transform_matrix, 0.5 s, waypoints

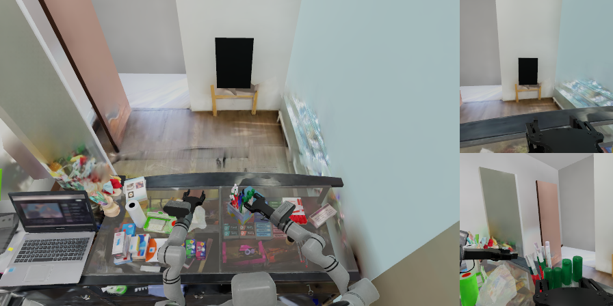R 483 -13 169, 70 70 -13, 70 -71 -7, 47. L 524 224 153, 94 -15 -29, -15 -99 2, 62. Camera -98 77 1091, 68 -1 -73, -1 -100 0
right matrix: 0.136 0.696 0.705 0.483 0.043 -0.715 0.698 -0.013 0.990 -0.065 -0.127 0.169; gripper: 0.047
left matrix: 0.293 -0.153 0.944 0.524 -0.027 -0.988 -0.152 0.224 0.956 0.019 -0.294 0.153; gripper: 0.062

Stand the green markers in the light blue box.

right matrix: 0.146 0.691 0.708 0.483 0.039 -0.719 0.694 -0.016 0.989 -0.073 -0.132 0.138; gripper: 0.001
